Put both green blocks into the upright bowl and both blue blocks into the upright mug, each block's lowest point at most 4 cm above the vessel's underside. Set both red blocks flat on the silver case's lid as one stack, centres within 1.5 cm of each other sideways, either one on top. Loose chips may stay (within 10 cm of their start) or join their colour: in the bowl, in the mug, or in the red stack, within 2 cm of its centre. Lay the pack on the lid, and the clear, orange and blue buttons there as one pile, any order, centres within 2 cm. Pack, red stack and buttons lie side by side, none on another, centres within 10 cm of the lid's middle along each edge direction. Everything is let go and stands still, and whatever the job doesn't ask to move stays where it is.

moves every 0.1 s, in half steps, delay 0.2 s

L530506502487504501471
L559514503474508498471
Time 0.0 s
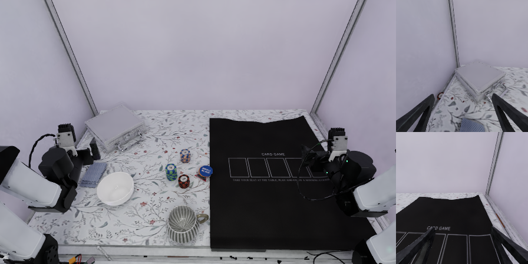C542 R604637382496512599600500504094 L393631386476504597597507523090

L566512504471508499481
L573508508467506498500
L569524508460504498500
L559534503458502500500
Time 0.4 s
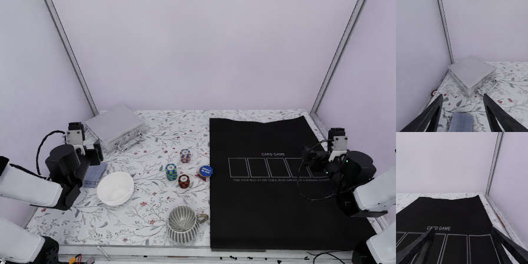C542 R604637382496512599600500504094 L405631387483515597598509515066

L564534500457502501500
L564534497456502500500
L560526499461500499500
L564522500461502499500
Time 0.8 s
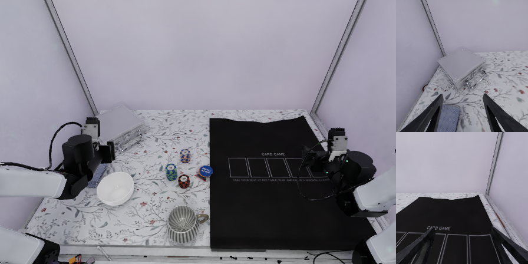C542 R604637382496512599600500504094 L417635388489534593599512508066

L566530498456502500500
L558534495459502502500
L564534494457502501500
L567536489454502502500
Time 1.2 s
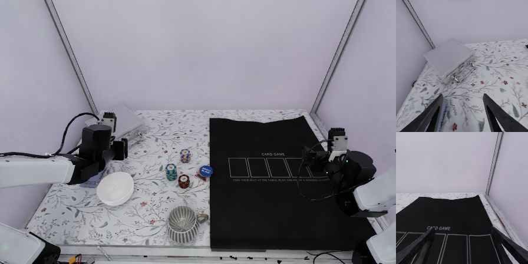C542 R604637382496512599600500504094 L428636389493548588599512501066

L560532492459502502500
L567528492459504502500
L570532489454506502500
L564528490460506501500
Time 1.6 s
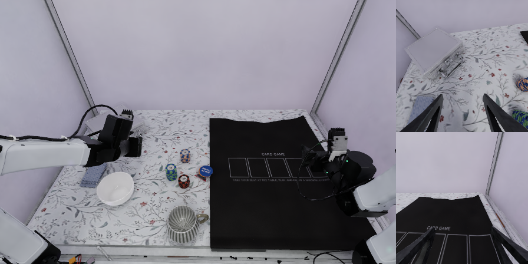C542 R604637382496512599600500504094 L438639390495562578599513496066

L573528488458506500500
L575530482456508500500
L568526485458506500500
L573526484456508500500
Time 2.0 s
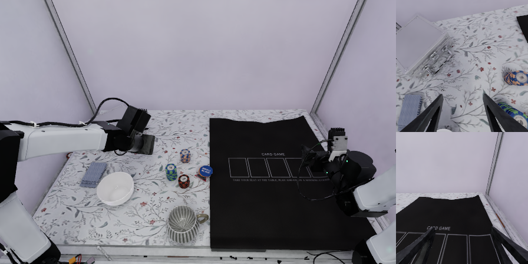C542 R604637382496512599600500504094 L451643392499577564599511489066

L572530478453508500500
L564526480457508501500
L568528478456508503500
L563528471455508504500
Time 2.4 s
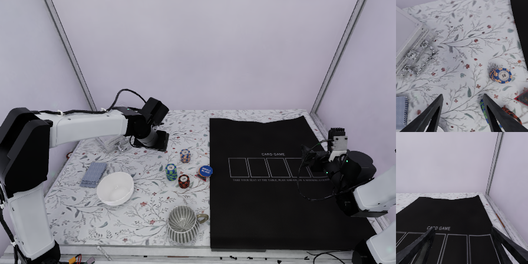C542 R604637382496512599600500504094 L463645393502587550598507483066

L562522476456508503500
L540520472466506503500
L526518467468504504500
L522516469472502504500
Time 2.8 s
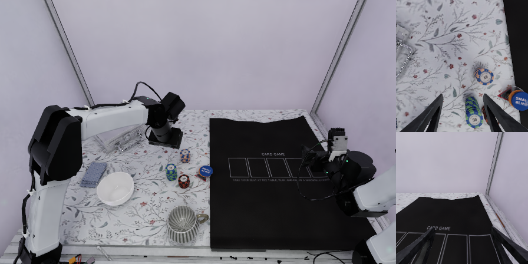C542 R604637382496512599600500504094 L473648393504593536597504478066

L530510479475502504500
L528512478478504504500
L520514472478504504500
L514512473479502505500
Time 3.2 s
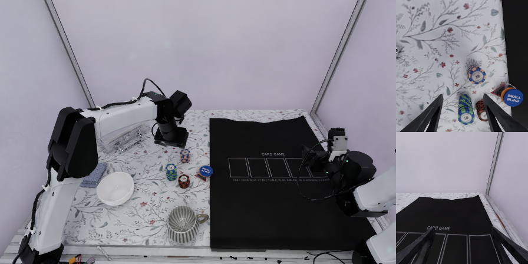C542 R604637382496512599600500504094 L478649393505596529597502476066

L514508478480502503500
L517508480483502503500
L515510479483502503500
L509508477485502504500
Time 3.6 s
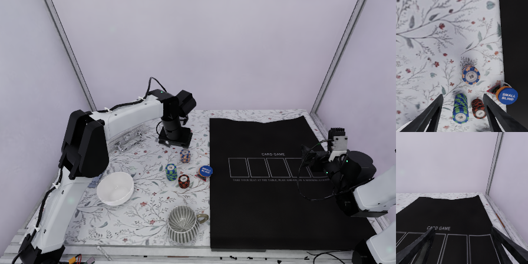C542 R604637382496512599600500504094 L481650393505597523597501475066

L504506478488502503500
L499506477489500505500
L498504482492500504500
L499504484493500503500
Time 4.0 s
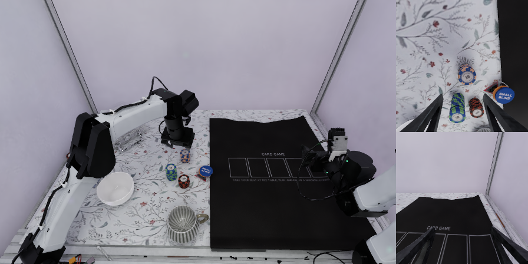C542 R604637382496512599600500504094 L482651392505598520597500474066

L501504486493500503500
L502504487
L501504491
L499502494
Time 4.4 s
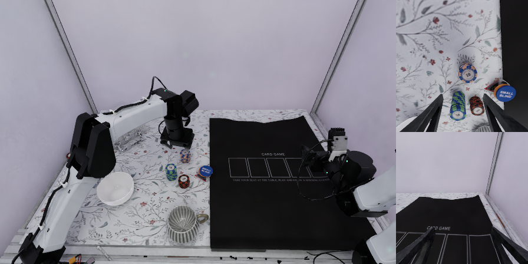C542 R604637382496512599600500504094 L481651391504598518597501474066

hold
hold
hold
hold
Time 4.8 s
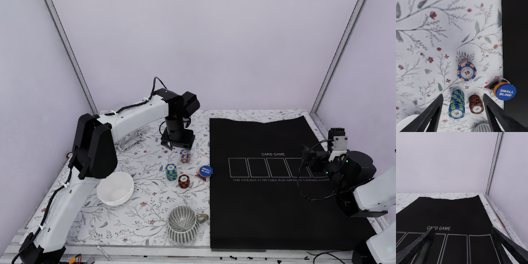C542 R604637382496512599600500504094 L481651390503599517596501474066

L513510519508500499506
L526520536516500499506
L524520535514500498505
L526530536516500499500
L521534530514500498500
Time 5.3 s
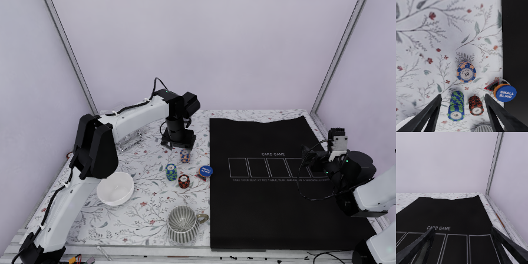C542 R604637382496512599600500504094 L483653392504598518596501474071

L516522529514500498500
L511530523511500498500
L505536516509500501500
L503542512506500502500
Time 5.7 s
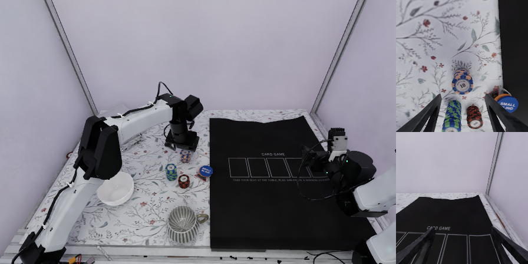C542 R604637382496512599600500504094 L485657394505598521596501474072

L503536512506500502500
L505530514507500500500
L503530510507500500500
L501532508506500502500
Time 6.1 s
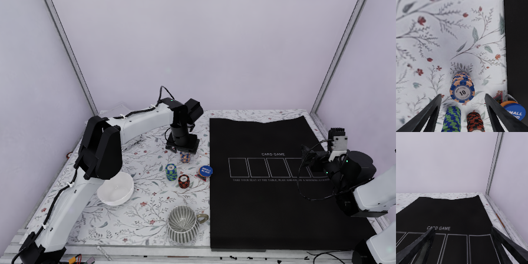C542 R604637382496512599600500504094 L485661394505598521596501474072

L501530508506500502500
L505518514507500500500
L503514512507500500500
L501514508506500502500
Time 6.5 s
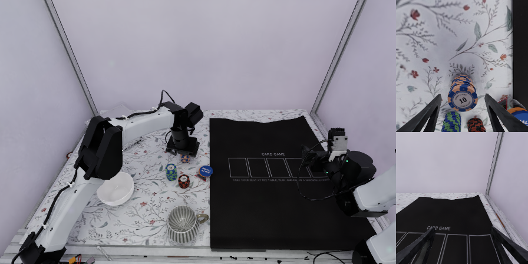C542 R604637382496512599600500504094 L485664394505598522596501474072

L500514507
L500514507
L500512507
L501510506
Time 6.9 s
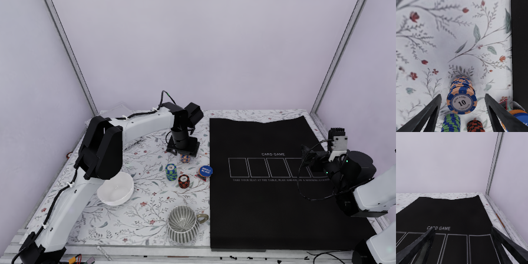C542 R604637382496512599600500504094 L485664395505597522596501474072

L500508503
L502506501
hold
hold
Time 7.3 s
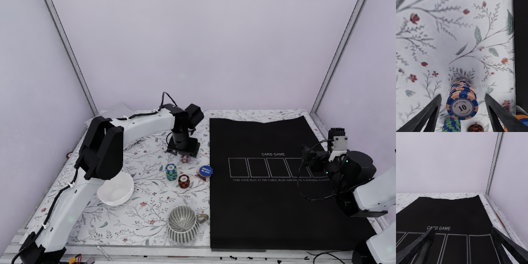C542 R604637382496512599600500504094 L486665395504597524596502474072

hold
hold
L498500499500500500460
L498500499500500500460
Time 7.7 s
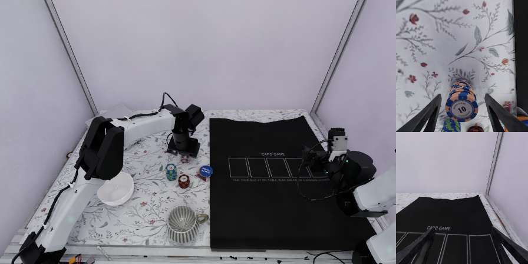C542 R604637382496512599600500504094 L486665395504597524596502474065

L498500499500500500470
L500498500498500499488
L500498500498500499488
L500498500498500499488
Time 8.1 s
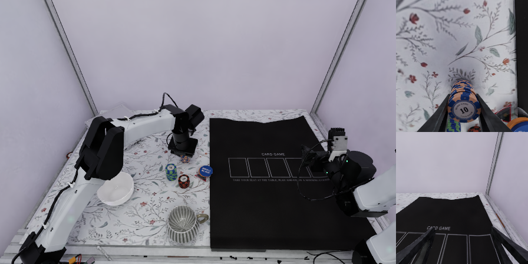C542 R604637382496512599600500504094 L486666395504597524596503474041

L500478500
L500458500
L500436493498502499490
L503418490501504498490
L502412474501510498490
L502408460498516499490
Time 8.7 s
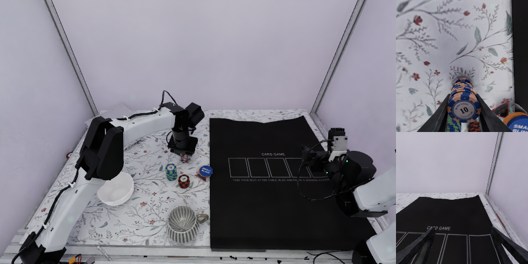C542 R604637382496512599600500504094 L485662395503597524596503474041

L503400448500522497490
L505386442504526495490
L505390435504530495490
L505402432504532495490
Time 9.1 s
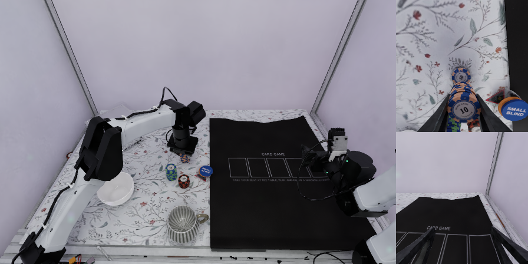C542 R604637382496512599600500504094 L486656388503598520594505466041

L504424419501536496490
L501442410500540497490
L505448405501542496490
L516444410504544491490
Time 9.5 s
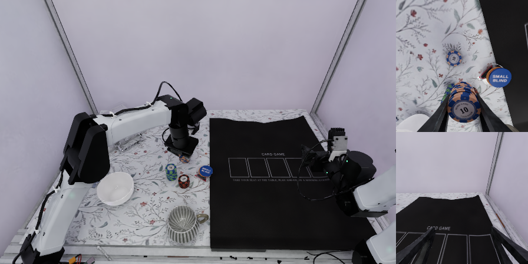C542 R604637382496512599600500504094 L485651377503598517589505454041

L521442426507540487490
L521442426507542487490
L518448424505542489490
L513454428503538490490
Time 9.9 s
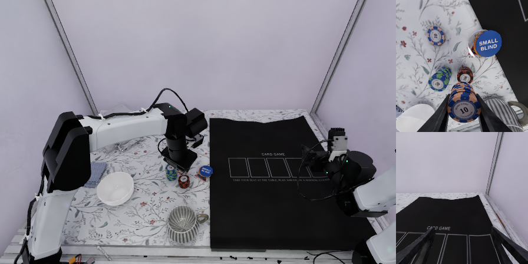C542 R604637382496512599600500504094 L485648361505599514577505436041

L513456423503540490490
L516456420503540490490
L512458425503538490490
L514460419501540491490
